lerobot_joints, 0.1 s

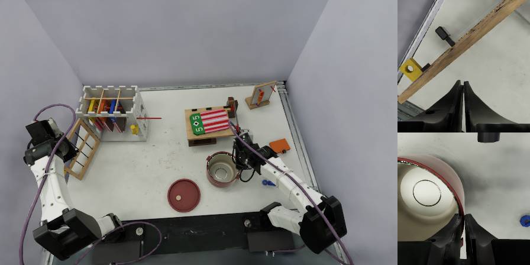R joints 24 69 47 -44 8 24, 231 -214 106, 44 4 -90, 0 -100 -4, 3. L joints 28 76 72 -52 -3 -6, 276 460 213, 47 32 -82, 57 -82 0, 0. Camera -99 -21 995, 49 -3 -87, -7 -100 -1
{"right_j1.pos": 24.2, "right_j2.pos": 69.5, "right_j3.pos": 47.3, "right_j4.pos": -44.2, "right_j5.pos": 8.4, "right_j6.pos": 23.6, "right_grip.pos": 3, "left_j1.pos": 27.7, "left_j2.pos": 76.2, "left_j3.pos": 72.1, "left_j4.pos": -51.5, "left_j5.pos": -3.0, "left_j6.pos": -5.7, "left_grip.pos": 0}

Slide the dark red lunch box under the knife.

{"right_j1.pos": 18.6, "right_j2.pos": 69.6, "right_j3.pos": 46.1, "right_j4.pos": -43.4, "right_j5.pos": 7.3, "right_j6.pos": 16.9, "right_grip.pos": 0, "left_j1.pos": 27.7, "left_j2.pos": 76.2, "left_j3.pos": 72.1, "left_j4.pos": -51.5, "left_j5.pos": -3.0, "left_j6.pos": -5.7, "left_grip.pos": 0}
